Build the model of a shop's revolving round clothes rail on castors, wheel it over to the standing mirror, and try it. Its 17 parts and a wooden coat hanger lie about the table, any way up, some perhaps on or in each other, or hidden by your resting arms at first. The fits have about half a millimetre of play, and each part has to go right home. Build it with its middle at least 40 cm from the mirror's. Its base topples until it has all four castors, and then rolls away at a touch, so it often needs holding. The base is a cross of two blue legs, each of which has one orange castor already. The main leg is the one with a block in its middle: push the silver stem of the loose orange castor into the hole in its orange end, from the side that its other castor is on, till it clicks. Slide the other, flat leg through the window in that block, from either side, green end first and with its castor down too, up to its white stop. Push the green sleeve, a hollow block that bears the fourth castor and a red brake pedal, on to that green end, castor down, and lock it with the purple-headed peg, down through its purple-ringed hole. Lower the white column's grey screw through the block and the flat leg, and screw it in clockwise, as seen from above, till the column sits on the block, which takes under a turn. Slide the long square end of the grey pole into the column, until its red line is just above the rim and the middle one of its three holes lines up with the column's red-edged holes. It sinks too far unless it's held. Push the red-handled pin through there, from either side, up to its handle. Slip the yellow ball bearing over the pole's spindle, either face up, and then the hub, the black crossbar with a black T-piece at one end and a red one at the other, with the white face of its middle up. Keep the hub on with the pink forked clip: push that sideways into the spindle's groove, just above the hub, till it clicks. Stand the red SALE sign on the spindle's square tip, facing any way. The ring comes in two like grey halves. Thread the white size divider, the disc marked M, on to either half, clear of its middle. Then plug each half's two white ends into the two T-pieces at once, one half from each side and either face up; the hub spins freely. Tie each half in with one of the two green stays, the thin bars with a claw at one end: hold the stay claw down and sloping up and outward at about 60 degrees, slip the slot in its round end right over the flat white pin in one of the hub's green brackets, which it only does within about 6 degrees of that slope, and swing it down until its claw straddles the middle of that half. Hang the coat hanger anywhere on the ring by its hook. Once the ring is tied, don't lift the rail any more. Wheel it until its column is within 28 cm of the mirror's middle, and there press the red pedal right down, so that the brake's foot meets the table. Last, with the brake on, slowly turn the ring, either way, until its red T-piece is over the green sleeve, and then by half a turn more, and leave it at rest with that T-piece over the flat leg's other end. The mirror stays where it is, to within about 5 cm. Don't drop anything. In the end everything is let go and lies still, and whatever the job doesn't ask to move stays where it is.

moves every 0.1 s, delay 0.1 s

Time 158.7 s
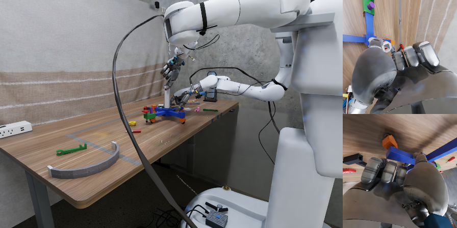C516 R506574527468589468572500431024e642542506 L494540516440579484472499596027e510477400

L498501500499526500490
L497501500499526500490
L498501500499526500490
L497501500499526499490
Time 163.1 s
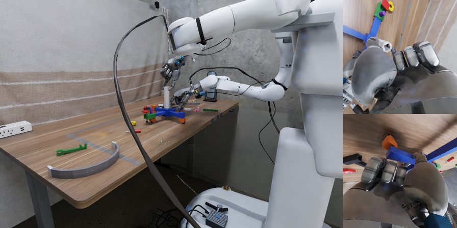C516 R506574526469589467573500431024e642542506 L494540515452579461437499577046e512485413

hold
L500501499500500500460
L500501499500500500460
L500501499500500500477
L500501499499500500477
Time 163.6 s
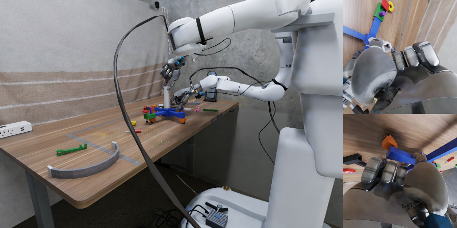C516 R506574526469589467573500431024e642542506 L494540515452579461436499577027e512485413

L500501499499500499477
hold
hold
hold
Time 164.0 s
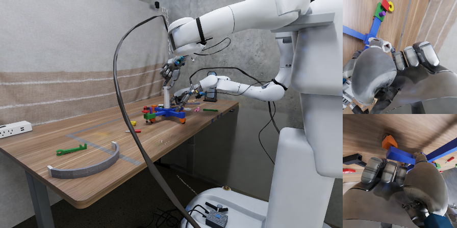C516 R506574526469589467573500431024e642542506 L494540515452579461436499577027e512485413

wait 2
L500500499500508500490
L500501500500516500490
L499500500500519500490
L499500500500519500490
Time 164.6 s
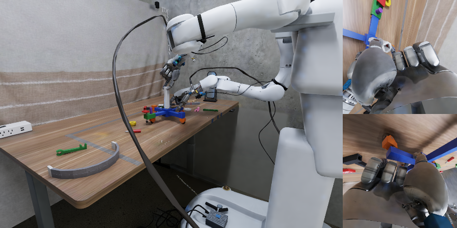C516 R506574526469589467573500431024e642542506 L494540515447579469449500586027e511483407

L499500500500519500490
L499500500500519501490
L499500500500519501490
L499500500500519500490
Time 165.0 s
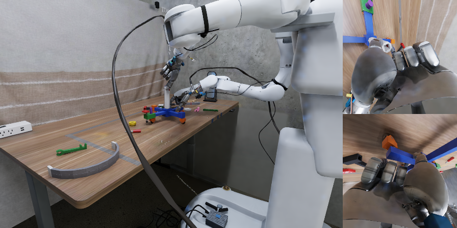C516 R506574526469589467573500431024e642542506 L494540516440579485475499597027e510479399

L498500500499519500490
L498501500499519500490
L498501500500519500490
L498501500500519501490
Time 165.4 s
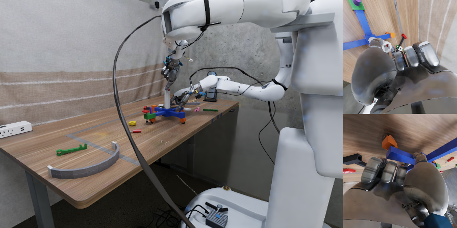C516 R506574526469589467573500431024e642542506 L494540516439579502503500600027e510475396

L498500500500519501490
L497500501499519500490
L497501501499519500490
L497500501500519501490
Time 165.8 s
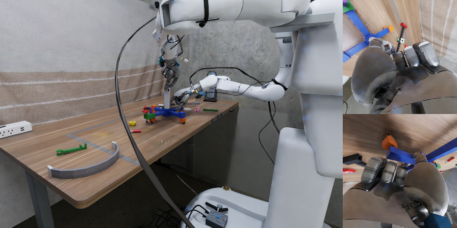C516 R506574526469589467573500431024e642542506 L494540517442579520532499595027e509471397

L498500501500519500490
L498501501499518500490
L498500501500518501490
L498500501500519501490
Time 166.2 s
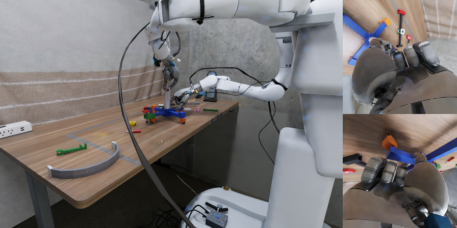C516 R506574527469589467572500431024e642542506 L494541517450579536557499582027e508468404

L498501502499519500490
L498500502499518500490
L498500501500510500490
L498500501
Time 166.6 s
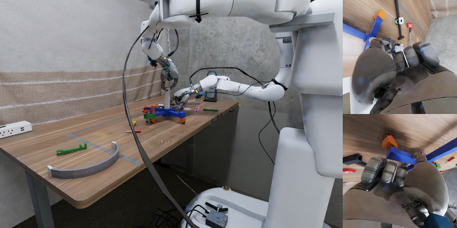C516 R506574527469589467572500431024e642542506 L494541517461579547576499565027e509465412

hold
hold
hold
L499500500500501501525
L499500500500500501525
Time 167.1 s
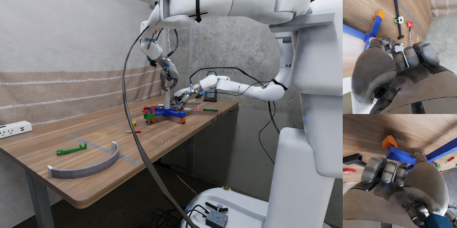C516 R506574527469589467572500431024e642542506 L494541518461579547577499564027e509465413

L499500500500500501518
hold
hold
hold
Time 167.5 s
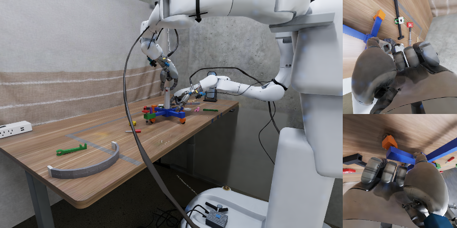C516 R506574527469589467572500431024e642542506 L494541518461579548577500564046e509465412

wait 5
L500500501500487500500
L500500499500482500500
L503500497501479499500
L503501498500481499500
L504501498500477500500
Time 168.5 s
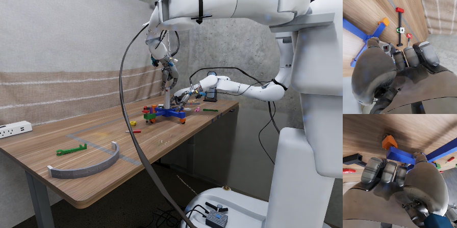C516 R506574527469589467572500431024e642542506 L493541517449579535557500582046e508468404

L503500499500481500500
L505501497500475499500
L502501497500463499500
L507502496500459499500
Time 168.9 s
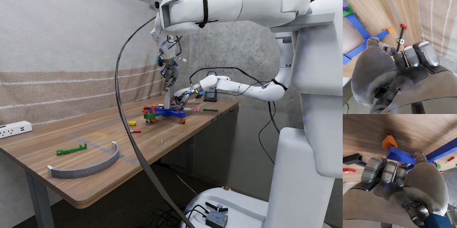C516 R506574527469589467572500431024e642542506 L492540517439578513521500598046e509473398

L511503497501459499500
L512502499501460499500
L513503501501460498500
L511503502501460498500e510527553
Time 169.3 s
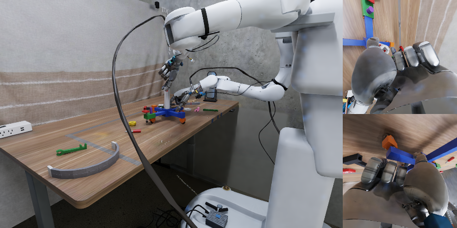C516 R506574527469589467572500431024e642542506 L491540514442578475460499592046e511482401

L510505502500477498500e508517534
L508507502500494498500
L500504499
L500503499
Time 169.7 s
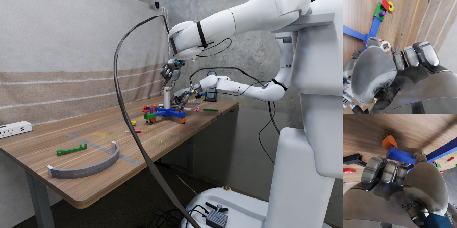C516 R506574527469589467572500431024e642542506 L494540515452579461436499577046e513488413

L500502499
L500502499
L501502499
L501502499
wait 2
L500501499500500500460
L500500500500500500460
L500500500500500500477
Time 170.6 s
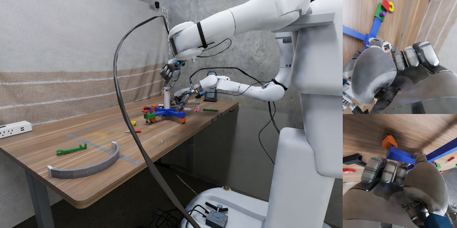C516 R506574527469589467572500431024e642542506 L494541515452579461436499577027e513488413

L500500500500500500477
L500500500500500500477
hold
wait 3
L500500501500509500490
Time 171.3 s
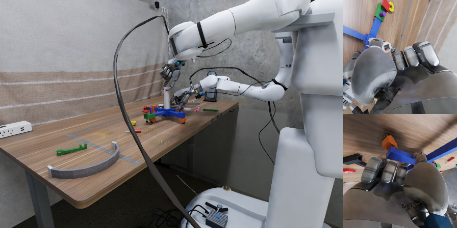C516 R506574527469589467572500431024e642542506 L494541515452579461436499577027e513488412

L500500501500517500490
L499500500499519500490
L499500500499519500490
L499500500500519500490
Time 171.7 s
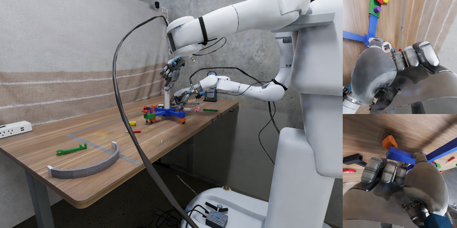C516 R506574527468589467572500431024e642542506 L494541516445579473455499589027e512485405

L499500499500519500490
L499500500499519500490
L499500500499519499490
L498500500500519500490
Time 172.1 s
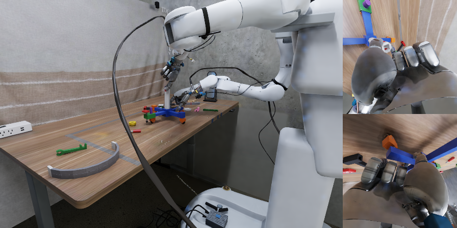C516 R506574527469589467572500431024e642542506 L494541516439579489482499598027e511481398

L499500500500519500490
L499500500499519500490
L499500501499519500490
L499500501500519500490
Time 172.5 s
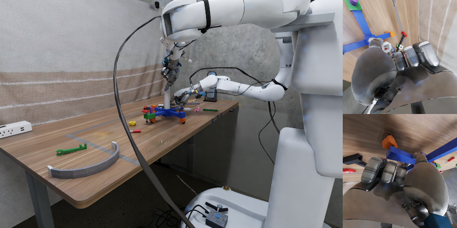C516 R506574527469589467572500431024e642542506 L494541517439579507510499599027e510476395

L499501501500519500490
L499501501499519500490
L500500500500500500490
L500500500500500500490
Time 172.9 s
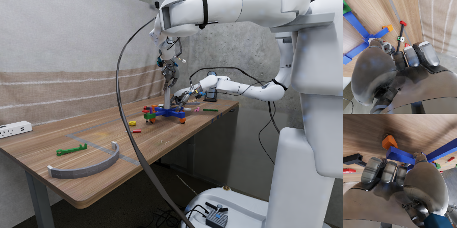C516 R506574527468589467572500431024e642542506 L493541517442579521532499595027e509473398

L502500500500505500490
hold
hold
hold
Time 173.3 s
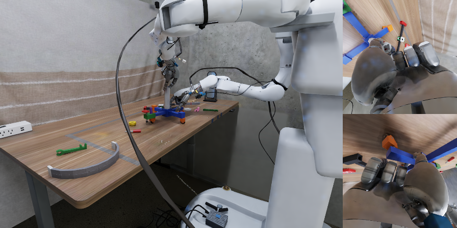C516 R506574527469589467572500431024e642542506 L493541517442579522534499594026e509473398

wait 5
L500500501500500500525
L500500501500500500525
L500500500500500500519
hold
hold
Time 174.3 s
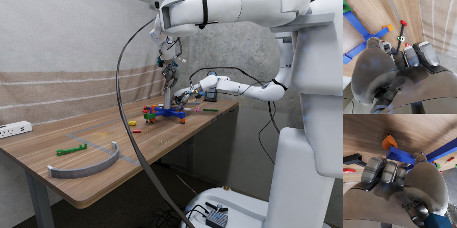C516 R506574526469589467573500431024e642542506 L494541517442579522535500594046e509473398

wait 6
R500500500500500500520
R500500500500500500520
R500500500500500500515
hold
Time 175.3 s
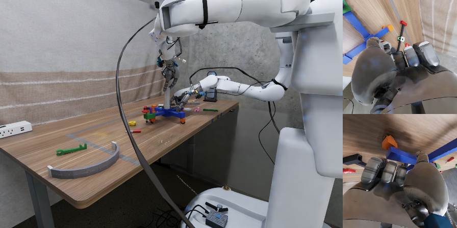C516 R506574526469589467573500431037e642542506 L493541517442579521534500594046e509472398

hold
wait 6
R503491503 L506493498
R506482507 L511485496
R507476510 L514480497
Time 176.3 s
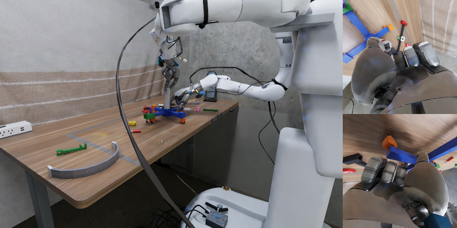C516 R507571527469589467573500431038e643542506 L496539516442579521534500594046e509472397

R508476510 L513480497
R508476509 L513480496
R507476510 L513480496
R504485507 L510484498
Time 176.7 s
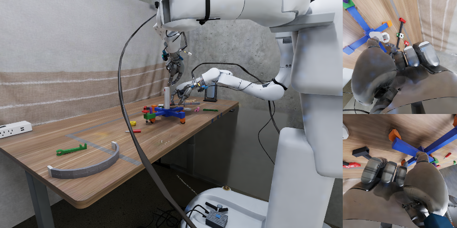C516 R510564530469589467573500431038e644542508 L500532514442579521534500594046e509469394

R501493504 L506490499
L504493499
L504493498
L504493499
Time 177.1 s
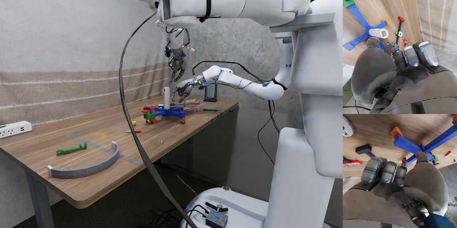C516 R511561531469589467572500431038e644542509 L503528514442579521534500594046e509468393

L504493499
L503495500
L501498500
hold
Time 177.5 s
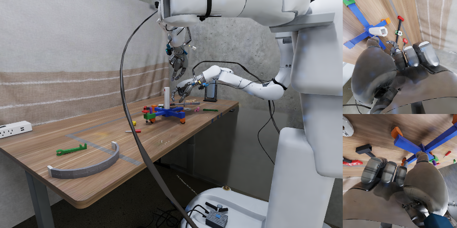C516 R511561531469589467573500431038e644541509 L505526513442579521534500594046e510467391

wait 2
R507501523502503495500 L506512478500497499500
R515502546504505490500 L513523456500494498500
R513499563507508488500 L512536443498493497494
R509498565508509487500 L509539443499492496494
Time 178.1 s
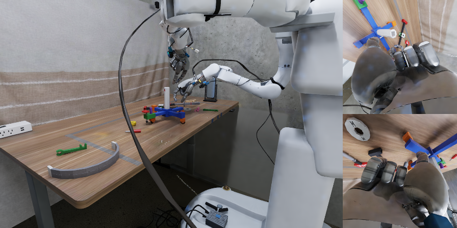C516 R515563542477593471569495428038e641540514 L506531502442579518529499596046e513469381

R498495564508512485500 L499542444499491496495
R490494565509515483500 L492544445498491495500
R477491557510517483500e439469534 L481545450498490495500
R470490552511519483500e430460527 L472545454499489495500
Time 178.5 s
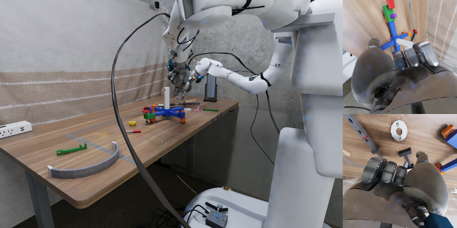C516 R517564569496599485551489415038e627533526 L503546481443582511516498599040e522472363

R471491544511521483496 L463544460499489495500
R473492537510523483500 L457543464498490496500
R490498530508523485500 L453539473498491496500
R506500528507523486500 L452535480498491496500
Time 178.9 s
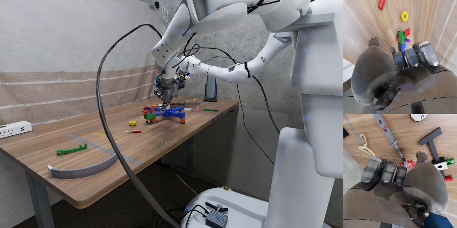C516 R510563588518598497518494402037e601517531 L487562467447585503503498600040e526474358

R525506525505521489500 L453530487499493497500e491519517
R535506519504517492500 L454526491499494498500e490519520
R542509515502513495500 L473515496500496499500
R545512512501511497500 L491505498
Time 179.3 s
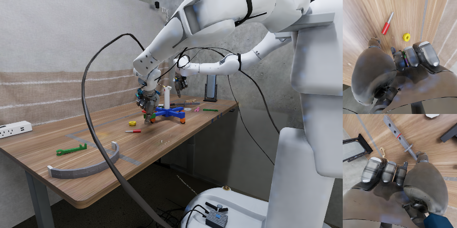C516 R521565597531595497490500401037e588506528 L469572463450586497493499600040e522480364

R529513504498507499500 L501502500
R511519491494503501500
R501506495
R498501498
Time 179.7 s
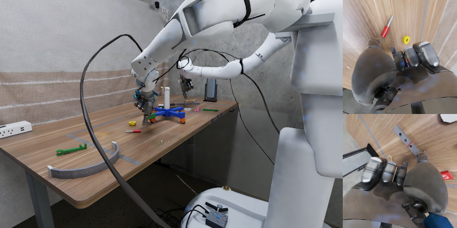C516 R530568600532594494482500402037e591512525 L468573462450586497493499600040e522481365

R499501498
R499501498
R499501498
R499501498
R499501498
R499501498
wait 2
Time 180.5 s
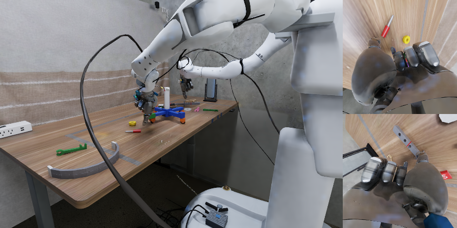C516 R530568599532595494482500402037e591512525 L468573462450587497493499600040e522481365

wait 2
R504511499 L494508500499497500500
R507520498500500499500 L488514501499494500500
R507518496 L492512500500496499500
R506515497 L495513498500497499500
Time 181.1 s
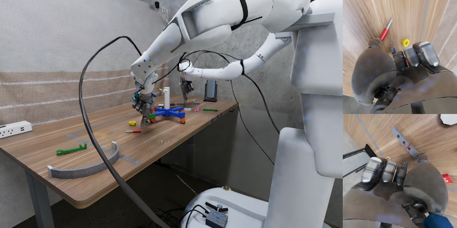C516 R531572599533594495482501402037e592514524 L465576463450586495488500599040e521482367

R505514499e499505490 L494513498
R506514498500501499500e499504489 L496513498499498499500
R505515495 L496510498
R504511499 L497509498
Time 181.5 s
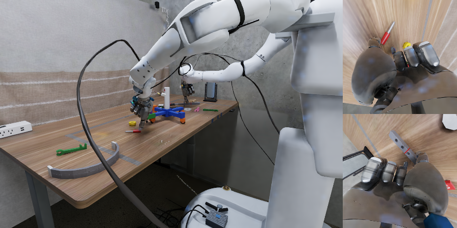C516 R533577598534594495482501402037e592515521 L463580463451587493486500599040e521484369

R503508500 L498508498
R503508499 L498508498
R502506499 L498507498
R501504499 L500506499500500500488
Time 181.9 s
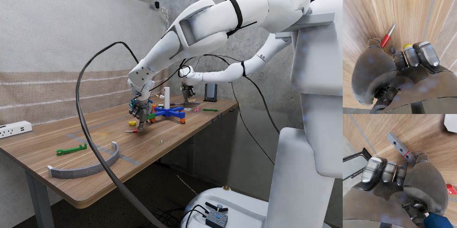C516 R534580598534594495482501402037e592516520 L461582463451587493485500599040e520485370

L501505499500500500488
R500500500500500501464e500502494 L502505499500500500490
R500500500500500501464e500502494 L501505499499500500494
R500502498499501501488 L502504499499500499480
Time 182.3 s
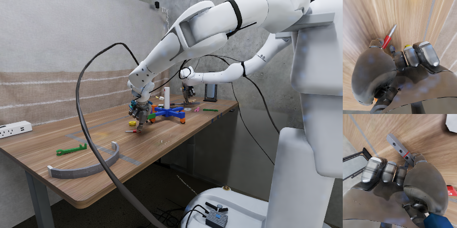C516 R534580598534594496482502402014e592516519 L461584463450586493485499599021e520486370

R501501500499500500488 L501503499500500499482
R501501500499500500488 L501502498500500500492
L501502498499500500492
L502502498499500500492
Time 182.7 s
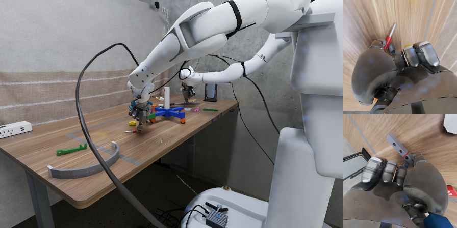C516 R534580598534594495483501402014e592516519 L461584463450587493485499599012e520486371

L501502498
L502502498
L502501498
L501502498
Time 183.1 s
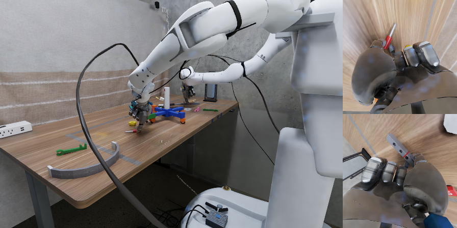C516 R534580598533594495482501402014e593517519 L461584463450586493485500599012e520486371

L501502498
L501502499
L501502499
L501501499
L501501499
R500492500501500506490 L500494498
R500484500502500512490 L500487497
R500477502504500515490 L498482497
R499476500504499516490 L496480499
